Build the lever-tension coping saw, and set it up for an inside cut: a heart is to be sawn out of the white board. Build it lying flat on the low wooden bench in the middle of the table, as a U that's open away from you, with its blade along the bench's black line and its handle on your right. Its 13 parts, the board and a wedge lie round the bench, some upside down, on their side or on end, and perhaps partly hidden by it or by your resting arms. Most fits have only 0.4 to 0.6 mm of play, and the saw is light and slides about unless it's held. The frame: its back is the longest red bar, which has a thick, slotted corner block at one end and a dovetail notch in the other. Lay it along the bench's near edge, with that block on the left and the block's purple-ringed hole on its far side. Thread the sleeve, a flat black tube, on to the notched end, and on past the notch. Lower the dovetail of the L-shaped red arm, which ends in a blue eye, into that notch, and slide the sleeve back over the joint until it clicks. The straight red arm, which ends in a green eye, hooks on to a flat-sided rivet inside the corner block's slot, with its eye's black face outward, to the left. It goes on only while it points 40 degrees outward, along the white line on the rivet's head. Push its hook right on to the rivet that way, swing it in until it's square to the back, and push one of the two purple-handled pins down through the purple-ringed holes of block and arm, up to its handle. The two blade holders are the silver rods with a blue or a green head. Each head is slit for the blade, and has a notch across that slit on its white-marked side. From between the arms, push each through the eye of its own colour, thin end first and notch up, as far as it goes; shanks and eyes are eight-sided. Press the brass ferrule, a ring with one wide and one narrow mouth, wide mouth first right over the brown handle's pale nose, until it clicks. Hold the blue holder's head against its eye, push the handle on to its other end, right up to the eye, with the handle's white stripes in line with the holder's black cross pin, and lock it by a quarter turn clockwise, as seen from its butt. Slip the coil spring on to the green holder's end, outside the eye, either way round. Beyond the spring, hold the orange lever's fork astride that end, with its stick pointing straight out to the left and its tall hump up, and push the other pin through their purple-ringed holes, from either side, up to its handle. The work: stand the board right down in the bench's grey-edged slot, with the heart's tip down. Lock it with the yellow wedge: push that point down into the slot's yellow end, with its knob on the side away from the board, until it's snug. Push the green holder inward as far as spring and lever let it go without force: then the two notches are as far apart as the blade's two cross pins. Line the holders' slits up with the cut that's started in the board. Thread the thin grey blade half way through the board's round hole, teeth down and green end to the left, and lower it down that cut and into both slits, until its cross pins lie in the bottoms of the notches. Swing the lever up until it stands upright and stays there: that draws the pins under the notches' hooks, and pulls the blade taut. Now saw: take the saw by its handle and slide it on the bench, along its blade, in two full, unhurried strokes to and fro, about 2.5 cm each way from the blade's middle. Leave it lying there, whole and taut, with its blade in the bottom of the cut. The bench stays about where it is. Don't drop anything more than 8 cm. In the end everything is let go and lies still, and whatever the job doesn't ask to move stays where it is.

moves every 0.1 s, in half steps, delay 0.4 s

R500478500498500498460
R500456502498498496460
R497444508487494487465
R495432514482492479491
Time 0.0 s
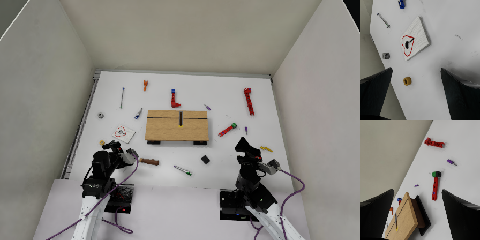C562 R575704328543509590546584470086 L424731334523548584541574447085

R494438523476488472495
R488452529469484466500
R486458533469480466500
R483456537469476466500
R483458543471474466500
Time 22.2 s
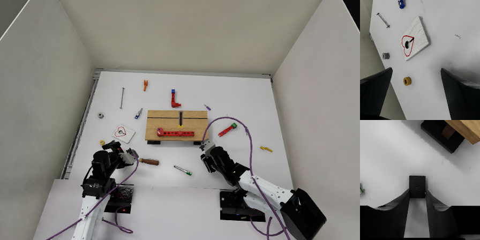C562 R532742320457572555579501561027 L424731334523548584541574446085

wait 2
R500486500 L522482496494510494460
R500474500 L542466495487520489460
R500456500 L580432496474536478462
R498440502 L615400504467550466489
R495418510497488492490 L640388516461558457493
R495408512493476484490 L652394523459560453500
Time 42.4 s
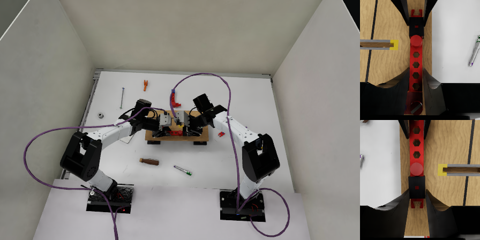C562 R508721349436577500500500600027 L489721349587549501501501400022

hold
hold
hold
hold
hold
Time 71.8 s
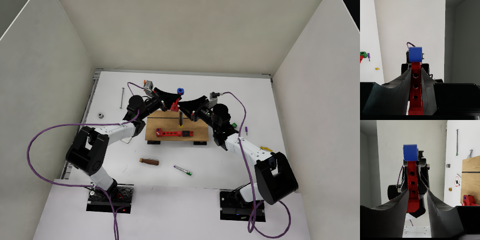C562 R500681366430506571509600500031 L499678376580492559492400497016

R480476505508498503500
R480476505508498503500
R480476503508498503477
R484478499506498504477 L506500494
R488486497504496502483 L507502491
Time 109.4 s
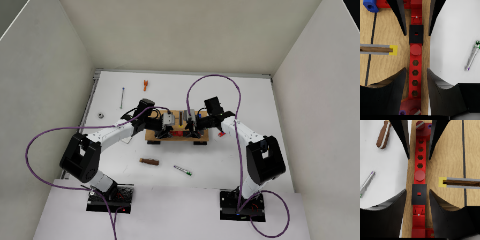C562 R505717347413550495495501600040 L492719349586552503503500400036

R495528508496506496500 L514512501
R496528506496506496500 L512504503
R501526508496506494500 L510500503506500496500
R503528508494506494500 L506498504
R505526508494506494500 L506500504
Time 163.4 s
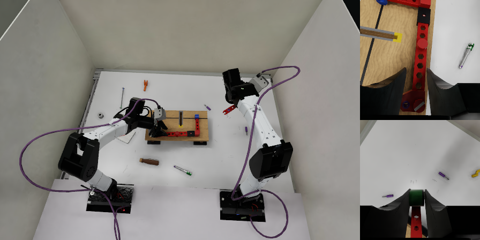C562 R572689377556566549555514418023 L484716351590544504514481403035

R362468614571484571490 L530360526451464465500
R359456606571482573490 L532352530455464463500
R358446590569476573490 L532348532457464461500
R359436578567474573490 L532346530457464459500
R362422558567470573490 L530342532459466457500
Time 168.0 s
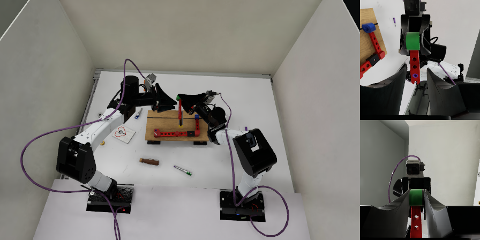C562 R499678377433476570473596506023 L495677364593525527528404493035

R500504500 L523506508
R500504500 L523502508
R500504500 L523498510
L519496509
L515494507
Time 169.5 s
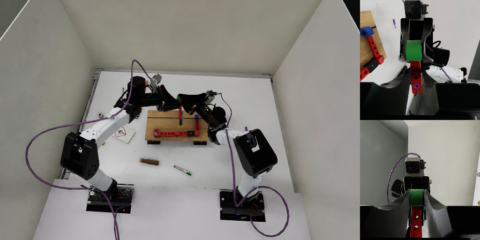C562 R500678377433477570473596506023 L501680365593525527528404492017

R496494494
R496494494
R498494496
R498496496
R498496496
R498496496
R498496496
R498496496
R498498496
R498498496
R498498496
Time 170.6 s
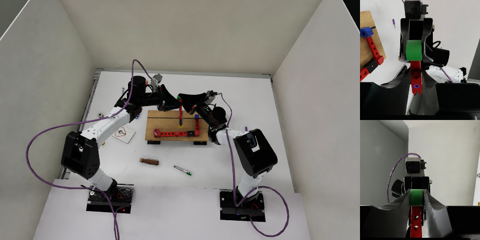C562 R500678377433477571473596506023 L501679365593525526528404492017

R498498498 L500504500
R498498498
R496498498
R498498498
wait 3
R498500498500498500514
R500500500
R500500500500500500510
R503508508
R505510510496504498500 L496498498
R503510508496504498500 L496498498
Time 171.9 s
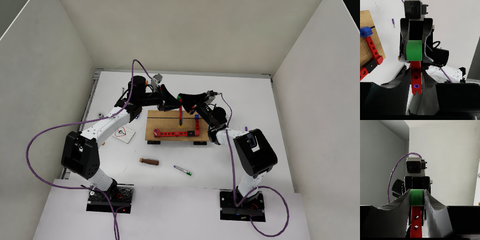C562 R500677376433474569472596508035 L501680365593525526528404493017

R503510508 L496498498
R503508508 L496498498
R512512499 L496498498
R517514491 L496498498
R519514489 L498498496
R523512486 L500496496
R523506486 L500494496
R527502486 L500492498
R527502486 L500492498
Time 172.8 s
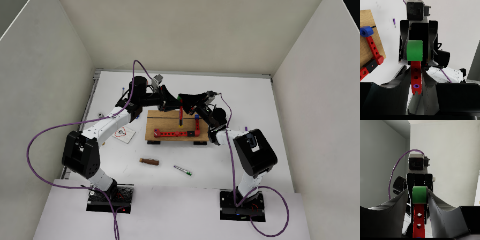C562 R500678375432475569472596507035 L501680365593526526528404494017

R527504486 L500492498
R525504488 L500492496
R524504494 L500492498
R520502501 L500492498
R518504503 L500494498
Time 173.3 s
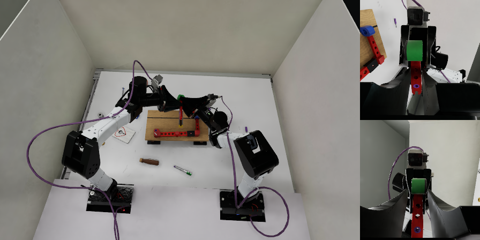C562 R501679372432475569472596507034 L501681365593527527529404495017

R518504503 L500492498
R516504503 L500494498
R508504503 L500494496
R502508502 L500494496
R498512502 L500496496
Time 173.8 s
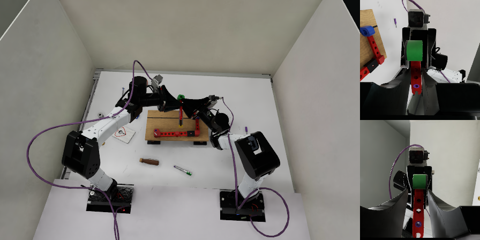C562 R503679371432475569472596508034 L501681365593526527529404495017

R496514502
R498510502
R498508502
R498506502
hold
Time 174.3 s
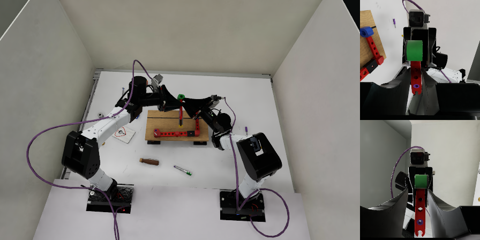C562 R505678371433474570472596508034 L501680365593525527528404493017

hold
hold
R486516503507500481500 L495518516493490509490
R472532506512498465500 L488534533485480517490
R460550507520496444500 L474562554474464532490
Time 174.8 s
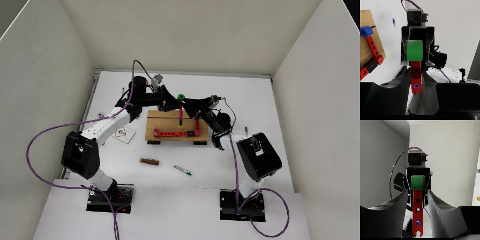C562 R504679371433476570472596507034 L501680365593525526528404493017

R452556507529494432500 L459584571465452545490
R450554504539488423500 L443596576462446555490
R446560496540480419500 L429608577460442563490
R444564480542472417500 L413616566461442569490
R441562466544462417500 L398618561463442575490
R443556454546452420500 L383612547466446579490
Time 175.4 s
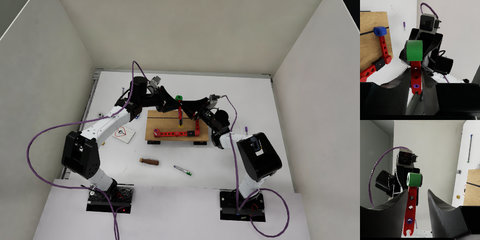C562 R501688373429490570498599513034 L498687369585541534541409509017

R449550454549450424500 L375606525464452579490
R461540457551448428500 L368596504462458581490
R469534456553448432500 L359588486460462583490
R477526456556444438500 L350578471458466587490
R483518457556442442500 L340568455456470591490
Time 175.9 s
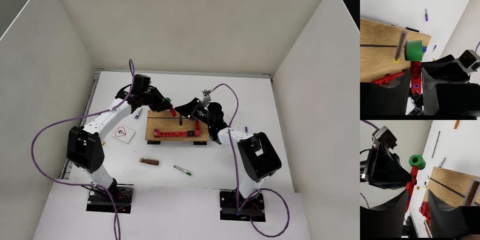C562 R495701371420513558539586534034 L484702377551575542564434539017

R485510455558438448500 L346560449458476587490
R486504451559434452500 L354554446460482583490
R488498445559430458500 L389556456468488562490
R490492443557428462500 L419558468475492546490
R490484441558424468500 L444546478482494531490
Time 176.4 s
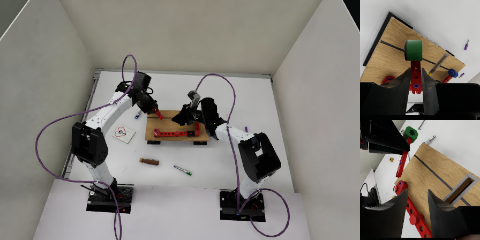C562 R492710365414532540551559563034 L467711375514593534574467559017

R491478436556422474500 L457540481484494525490
R487482435553422480500 L461536483485496521490
R485490433549424486500 L463532485485496521490
R478506449536442493500 L465530484487496519490
R471522466524460498500 L465528486487496519490
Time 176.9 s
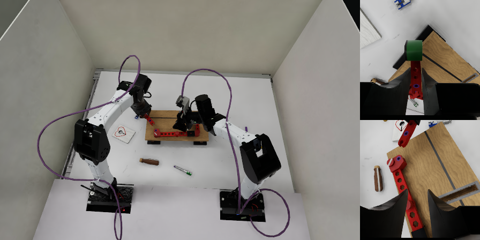C562 R492713356413547516529523593034 L455716371491596525576490564017

R473514482514476503500 L469526486487496517490
R477512488508484503500 L475518486489496513490
R481510491504488504500 L485508489495498508490
R483508491502490504500 L493498492
R485510489500490504500 L500496498
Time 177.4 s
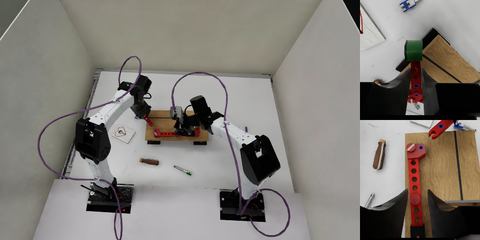C562 R491714349414552501502502600034 L453719370486596522576496565017

R485510489500490504500 L502496500
R487510489498492502500 L504494500
R491508491498494502500 L504494502
R496504494 L504496500
L504496502
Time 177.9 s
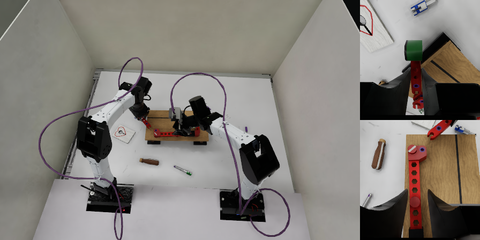C562 R490714349414551500500500600034 L450721369481596519575501566017

L504496502
L504494502
L504494502
L504494502
R494510500 L502502500
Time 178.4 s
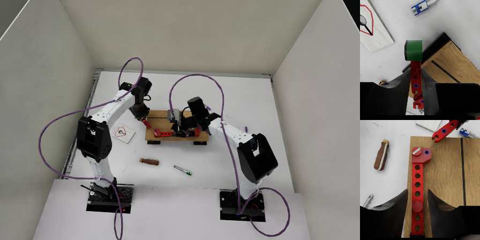C562 R489716347413550497497501600034 L450721369481596519575502566017

R488520499502500500500 L500512498504498498490
R482528499 L502512494
R482530499 L506506498504498498490
R486520505 L511496507508498495490
R489514509 L511492509508498495490
R491510509 L512492505508498495490
R493508509 L514494501506498496490
R496508506 L516496499506498498490
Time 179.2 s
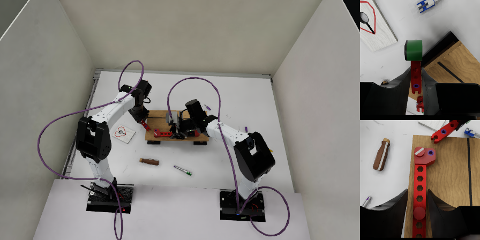C562 R486720346413550495494500600034 L449724367480597517575504566017

R501504508500506496500 L518496499
R503504508500506496500 L518496499
R502504506500506496500 L514494501
R502504506500506496500 L510494503
R502504506500506496476 L508494505
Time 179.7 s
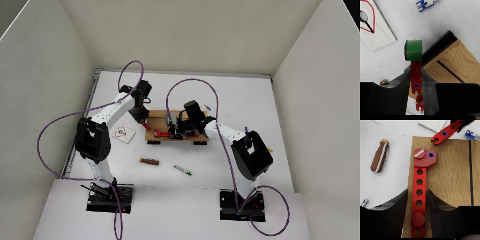C562 R485721346413549495493499600034 L450723366481597518575503566017

R502502506500504498476 L506496506
R500502504500504498483 L506496506
R500502502500502498489 L506496506
R500502502500502498489 L504496504
R502502502500502498489
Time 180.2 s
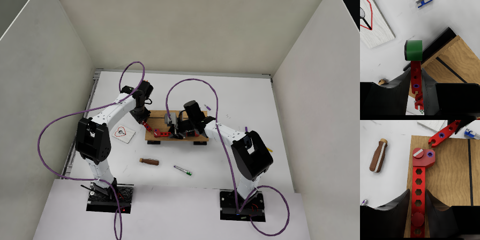C562 R485721347413549496495499600022 L452723365481597518574502567017

R502504502
R502506502
R502506502
R500504502
R502504502
